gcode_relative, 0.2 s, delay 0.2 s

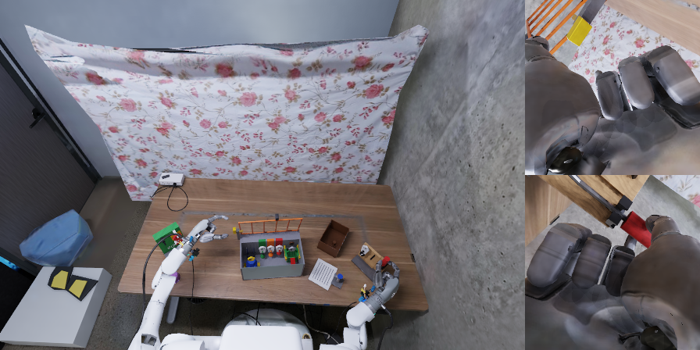R 423 -531 162, 100 -3 -9, 3 100 5, 20, tips -50 -146 232, -48 -173 232, -22 -137 133, -3 -139 130, 16 -145 125. L 527 184 249, 9 -93 -34, 100 10 0, 73, tips -85 123 222, -85 208 221, -35 144 124, -15 144 123, 4 153 118. Camera -81 -19 1332, 65 3 -76, 3 -100 -2

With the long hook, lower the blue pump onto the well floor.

T1 G91 G1 X-0.4 Y0.0 Z-3.0 A0.0 B0.0 C0.0 S0.0
T2 G91 G1 X0.0 Y0.0 Z0.0 A0.0 B0.0 C0.0 S74.6
